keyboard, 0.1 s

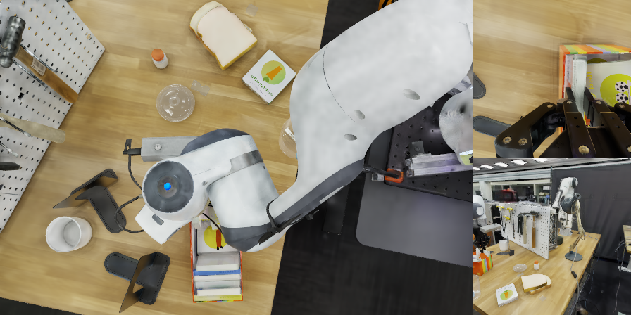R -89 935 36, 1 100 0, 100 -1 2, 15. Camera 1063, 0 99 13, 100 0 0

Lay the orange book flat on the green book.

> d5 r19 s2 i2 e3 j1 x15
